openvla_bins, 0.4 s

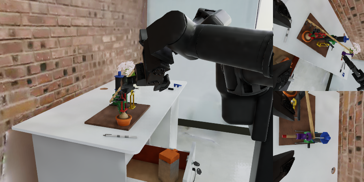R 48 -104 1165, -66 62 42, 34 -26 91, 78. L 18 2 791, -13 38 92, 99 -5 16, 82. Camera 423, 0 -96 -27

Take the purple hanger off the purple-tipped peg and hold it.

129 129 129 127 127 128 243 128 128 128 128 128 128 254
